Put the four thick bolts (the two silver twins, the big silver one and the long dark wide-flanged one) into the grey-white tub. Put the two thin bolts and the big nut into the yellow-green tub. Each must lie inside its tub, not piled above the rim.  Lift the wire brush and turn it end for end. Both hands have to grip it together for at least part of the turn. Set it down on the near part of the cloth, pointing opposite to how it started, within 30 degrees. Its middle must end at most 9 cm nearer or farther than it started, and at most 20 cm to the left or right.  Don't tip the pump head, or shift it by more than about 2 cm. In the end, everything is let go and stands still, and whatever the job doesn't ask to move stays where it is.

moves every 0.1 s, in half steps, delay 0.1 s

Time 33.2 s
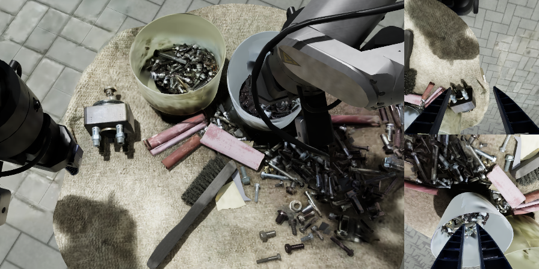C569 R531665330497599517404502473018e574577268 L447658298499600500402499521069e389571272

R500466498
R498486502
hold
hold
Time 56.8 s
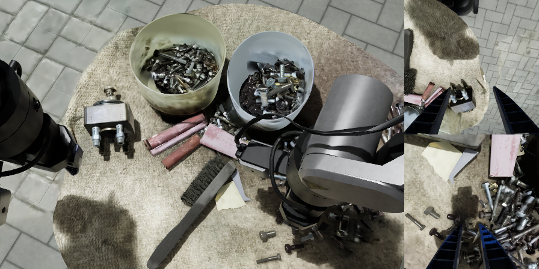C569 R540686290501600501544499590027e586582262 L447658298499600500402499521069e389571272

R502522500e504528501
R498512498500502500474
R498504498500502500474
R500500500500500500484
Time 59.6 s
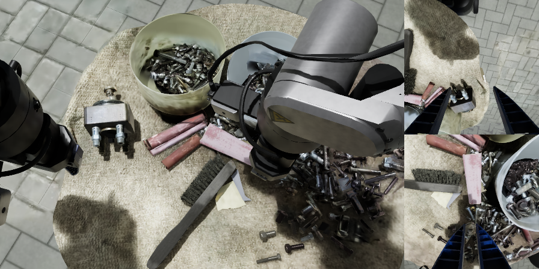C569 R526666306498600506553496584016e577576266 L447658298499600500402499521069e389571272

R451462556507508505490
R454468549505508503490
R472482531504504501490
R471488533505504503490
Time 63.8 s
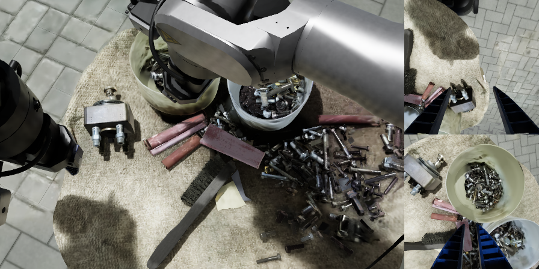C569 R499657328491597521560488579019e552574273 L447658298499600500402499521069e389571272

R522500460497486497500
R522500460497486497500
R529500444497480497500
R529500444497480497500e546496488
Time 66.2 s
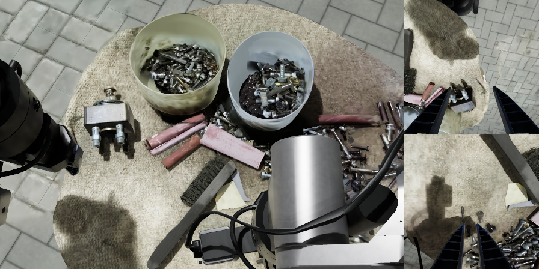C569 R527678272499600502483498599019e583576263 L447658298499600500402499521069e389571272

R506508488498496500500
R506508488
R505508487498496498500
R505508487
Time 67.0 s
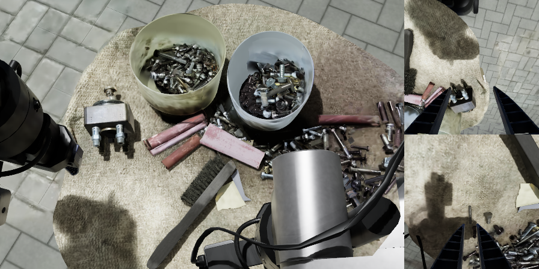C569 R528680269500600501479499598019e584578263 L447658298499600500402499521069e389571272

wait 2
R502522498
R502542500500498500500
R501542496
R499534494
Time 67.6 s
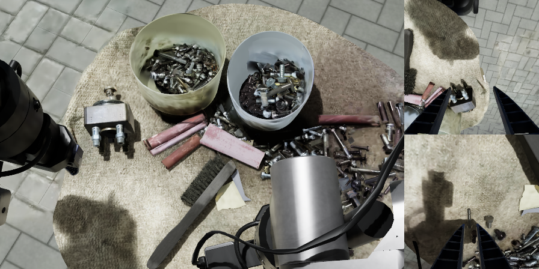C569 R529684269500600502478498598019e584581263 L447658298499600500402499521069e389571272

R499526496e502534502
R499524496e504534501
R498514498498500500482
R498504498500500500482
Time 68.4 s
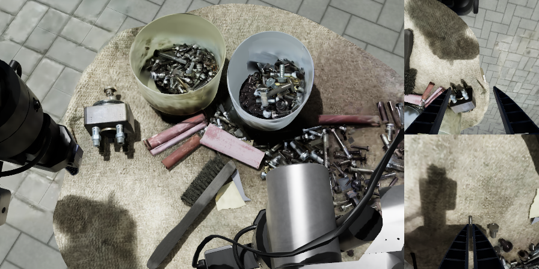C569 R529690269500600501478499598005e584586264 L447658298499600500402499521069e389571272

R498480498
R498458498
R499448506
R499450506
R499470506
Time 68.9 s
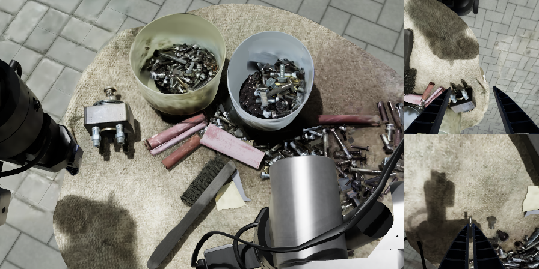C569 R528682268500600500479500598005e584582263 L447658298499600500402499521069e389571272

R499490506
hold
hold
R489484525504498501496
R478470550506494501496
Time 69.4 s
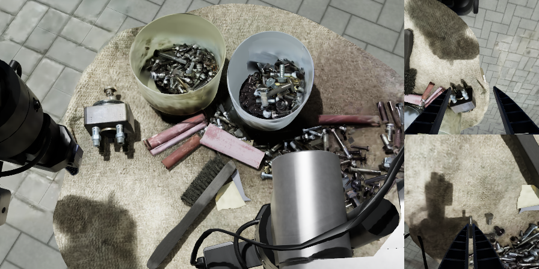C569 R528680269500600501478499598005e584580263 L447658298499600500402499521069e389571272

R481476543504496501496
R479476544504496501496
R475468551504494501496
R469462562506494501496
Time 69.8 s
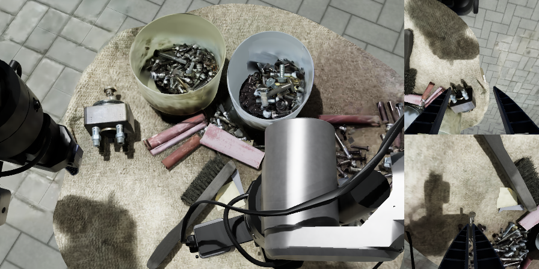C569 R524674278499600503474497597005e581578264 L447658298499600500402499521069e389571272

R482476539
R480476539506498501496
R476470550506494501496e473476508
R469464562507494503496e467472509
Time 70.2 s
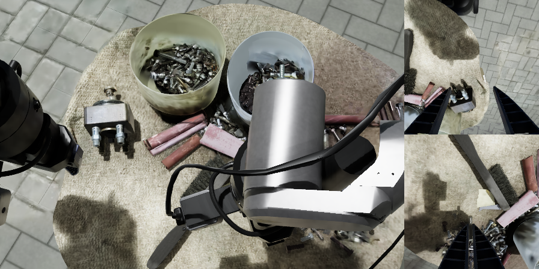C569 R519668288499600507470493595005e577575266 L447658298499600500402499521069e389571272

R483476541
R482478539504496501496
R474472549504494501496
R469464562506494501496
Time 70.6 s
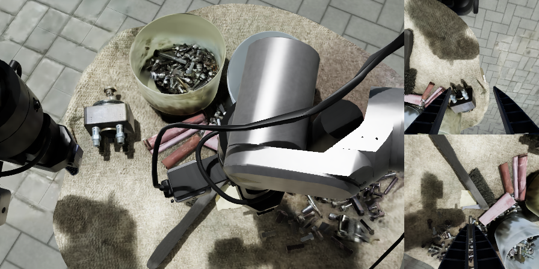C569 R515664296498600509468490594005e573572267 L447658298499600500402499521069e389571272

R480476539
R478482540504498501496
R473482553504494501496e463490510
R470480560506494501496e459490509
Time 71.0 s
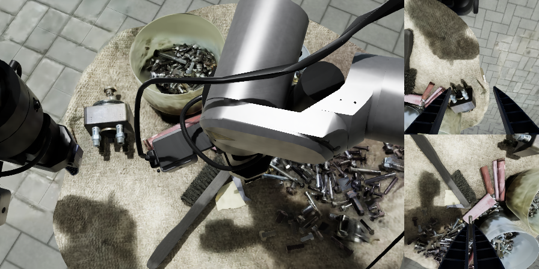C569 R511659306497599512464488593005e567571269 L447658298499600500402499521069e389571272

R473486563506496501496
R469492562506494501496
R474494549
R474498549504496501496
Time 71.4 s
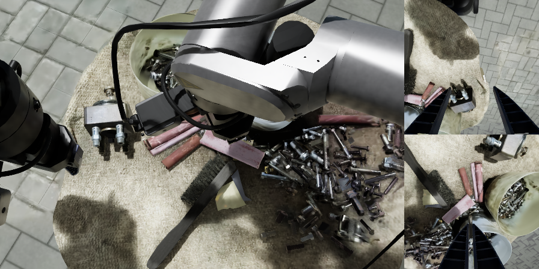C569 R505657318496599516460484590005e558572271 L447658298499600500402499521069e389571272

R470498560504494501496
R478500540
R480502537502500502496
R474502549504496501496
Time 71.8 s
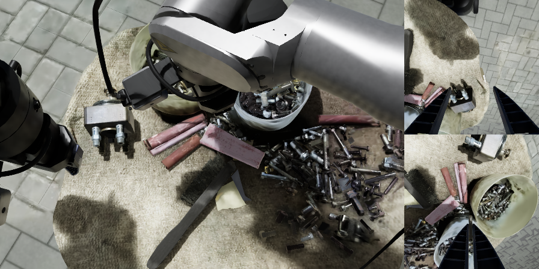C569 R500656328495598518457481588005e550575273 L447658298499600500402499521069e389571272

R471506554504496501496
R474510549504496501496
R477522544504496501496
R479530542505496503496
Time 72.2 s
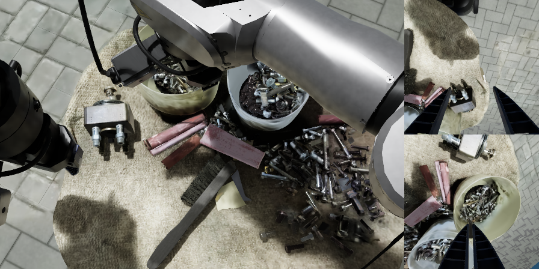C569 R495658340493597522453477585005e539581274 L447658298499600500402499521069e389571272

R481542535505496503496
R486550528504496501496
R490558519504494499496
R493560514504494501496
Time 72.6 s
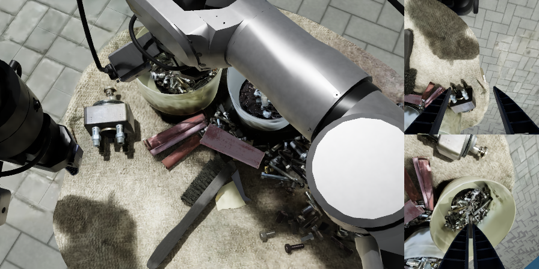C569 R492666346491596525450474583005e532588274 L447658298499600500402499521069e389571272

R494560512
R496556511502496500496e469542489
R497534505502498500514
R500512500500500500510
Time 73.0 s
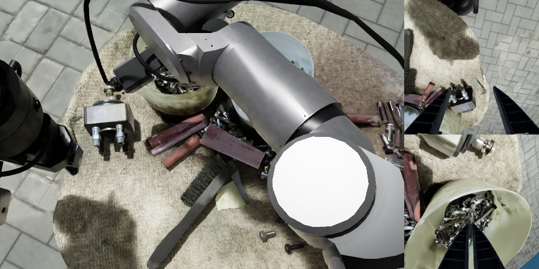C569 R491677348490596527447472580006e527596272 L447658298499600500402499521069e389571272

R500502500500500500506
hold
hold
hold
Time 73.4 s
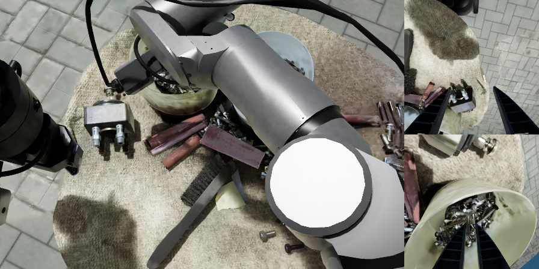C569 R491677348490596527448472580015e527596272 L447658298499600500402499521069e389571272

R501480494
R504460489
R508438490
R509430486
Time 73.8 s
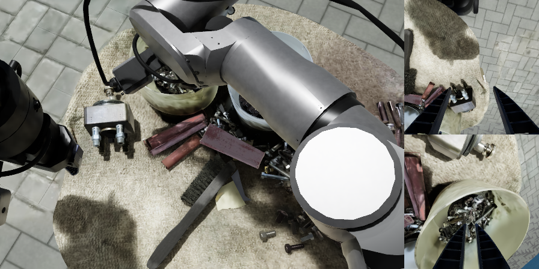C569 R491673346490596526448472581015e532592274 L447658298499600500402499521069e389571272

R507430484
R505434487
R503460493
R500484500
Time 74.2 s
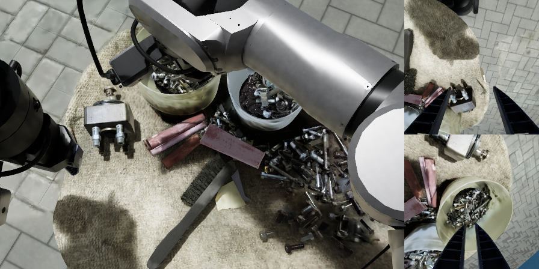C569 R492660343490596527447472580015e539583275 L447658298499600500402499521069e389571272

hold
hold
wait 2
R501488477498496498525 L502502500502518498500
R503480456493492497525 L506502501503534495500
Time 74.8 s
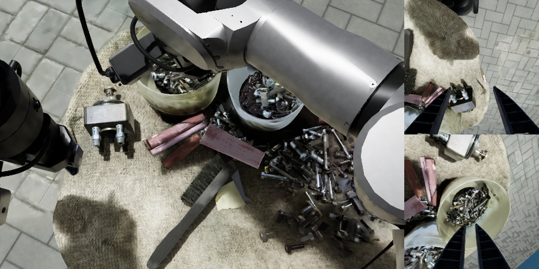C569 R493659342490596526447473580020e540582274 L447658298499600500403499524069e389571272

R503482442493490495515 L506502501503536495500
R504488436495490495500 L506500501503536495500
R505494431493488495500 L508500500503538495500
R507498431493490495500 L508502500503538495500
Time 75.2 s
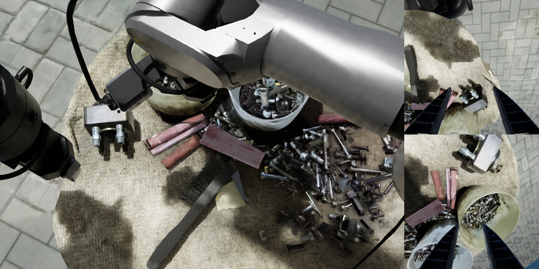C569 R493657330491597521441478578039e546576274 L448658298503600502413502550069e387571271

R507506429493490495500 L506502501503532495500
R504512427493488495500 L506500501501526496500
R506514433493490495500 L506500501501524496500
R506522437493490495500 L506500501503524495500
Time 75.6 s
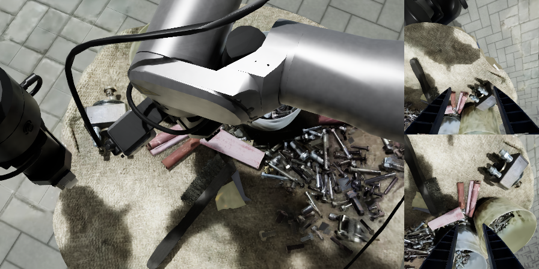C569 R494658316493599515435484575039e552574273 L449658298507600503428503569069e387571270

R506530437493488495500 L504500501503524497500
R507534439493488495500 L504500499502524498500
R507538441493490495500 L506502501501528496500
R505542441493490495500 L506502501503530495500
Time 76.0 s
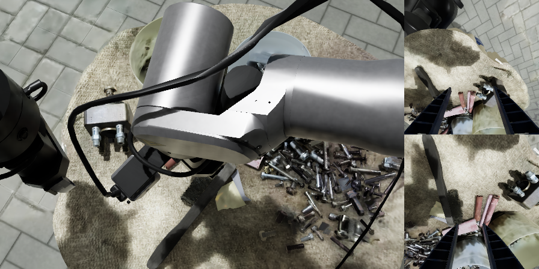C569 R495664303495599510429490570039e554574273 L450658298510599503442503582069e386572270

R504532456493492497500 L504500501502520498500
R503530458493492497500 L504500501502524498500
R503530458495492497500 L506500501501530496500
R502526463495494497500 L506500499501520496500
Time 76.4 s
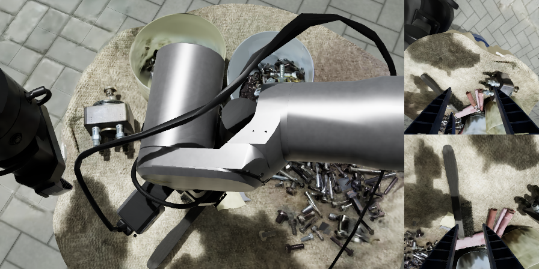C569 R496670294497600505425494566039e555576273 L451659298513599502460503592069e386572269

R502522471496496499500 L504500501502520498500
R501520475498496498500 L504502501502524498500
R503518475498496498500 L504502501501520496500
R500512482 L504500501502512498500
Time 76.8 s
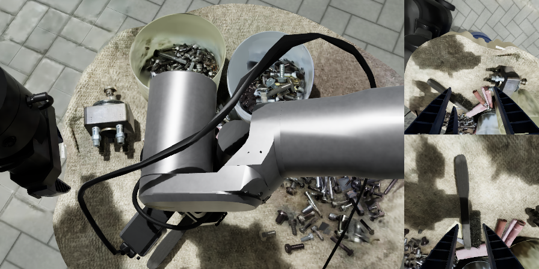C569 R496674288498600503423497564039e554577273 L452659298515599501476503597069e386572269

R501510487498498498500 L504500501502514498500
R499510488 L504500501502520498500
R501512487498496498500 L504500501502518498500
R501510487 L504500501502516498500
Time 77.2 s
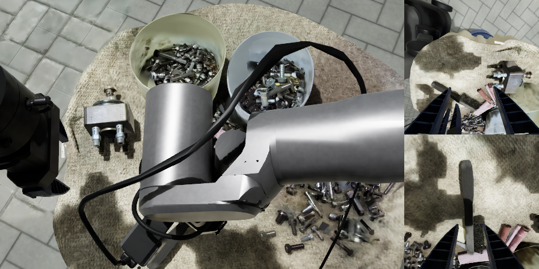C569 R496676286499600502422498563039e554578274 L453659299517599500488502599069e386572269

R500506492 L504500499502510498500
R499504496 L504500499502518498500
L506500501503532495500
L509502502503536495500
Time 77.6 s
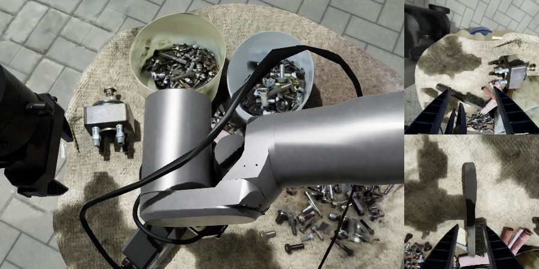C569 R496676285500600501422499562039e554578274 L453659298519598499502501600070e386573269

L508502500503536495500e500514508
L506500499502520498500e499514506
L502502500
hold
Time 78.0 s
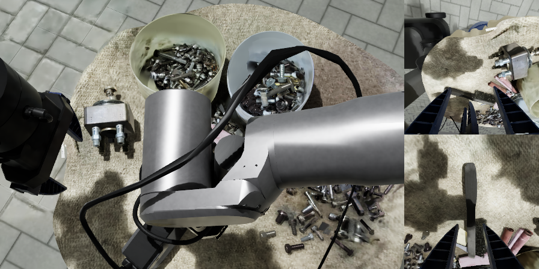C569 R496677284500600501422499562039e554579274 L455659299521598497521499598070e386574270

hold
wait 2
R498522498
R498544498500496500500
R501546496
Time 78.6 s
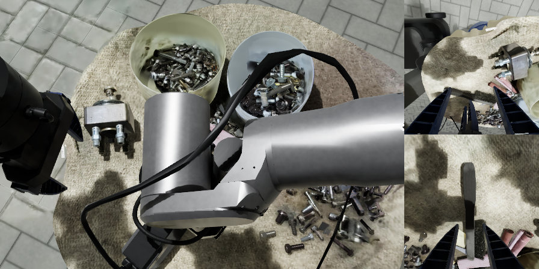C569 R496680285499600502421498562039e553580274 L455659299521598497521499598070e386575271

R502538498
R500528498
R500524498
R500514500498500500461
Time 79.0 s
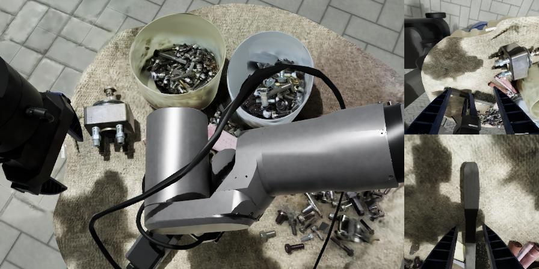C569 R496687284499600501420499561039e552584275 L455659299521598497521499598070e386575271

R502504498498500500461
R500500500500500500475
R500498500500500500481
R500498500500500500481
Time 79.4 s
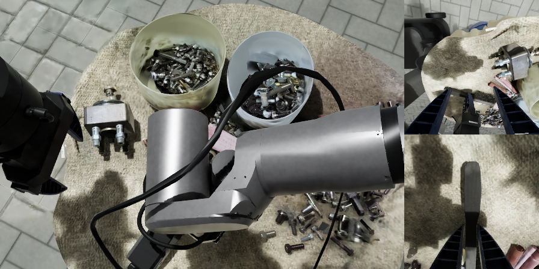C569 R496688284499600501420499560020e552585275 L455659299520598497521499598070e386575271

R500500500500500500481
R500474500
R500448500
R499438504e515472495
R499442504e513474495
R498464502
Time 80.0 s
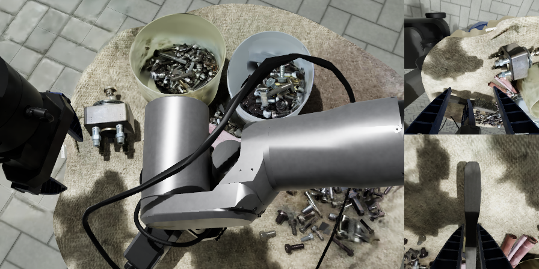C569 R496679284500600500420499560020e553581274 L455659299520598497521499598070e386575271

R499486504
hold
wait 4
R505496495500484500490
R508496488500468500490
